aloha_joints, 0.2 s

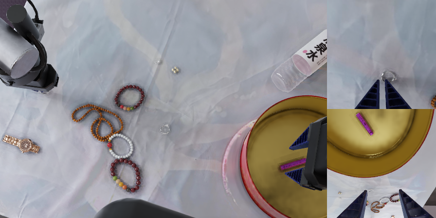R joints -52 -67 34 -106 -93 87 41, 354 -189 193, -2 26 -97, -100 -8 0, 48. L joints -36 62 -37 -83 64 75 57, 386 370 18, 10 2 -99, 18 -98 0, 10. Camera 104 -22 1092, 29 9 -95, 31 -95 0
[-0.628, 1.076, -0.644, -1.446, 1.119, 1.305, 0.994, 0.10, -0.914, -1.168, 0.588, -1.842, -1.614, 1.521, 0.713, 0.46]

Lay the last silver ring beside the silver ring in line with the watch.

[-0.658, 1.100, -0.632, -1.544, 1.131, 1.380, 0.920, 0.16, -0.914, -1.168, 0.588, -1.842, -1.614, 1.521, 0.713, 0.47]
